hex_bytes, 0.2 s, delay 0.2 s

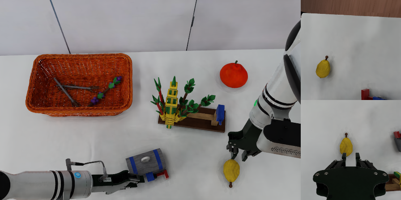R 210 638 218, -11 97 -20, -98 -7 17, 18. L -37 703 171, 74 65 19, -62 76 -18, 24. Camera 764, 0 87 50, 100 0 0

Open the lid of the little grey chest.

7F97FE7FE7FF7F9803BB981380F8418137F8829A31
